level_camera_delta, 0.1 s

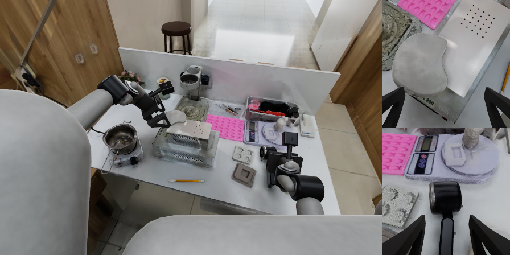R 310 581 406, 12 58 81, 99 0 -15, 48. L -102 486 518, 55 82 17, 32 -2 -95, 89. Base. Camera 679, -1 72 69, 100 1 0

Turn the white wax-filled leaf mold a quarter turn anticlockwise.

R500500500500500500499 L497501509500498500501 B500500500
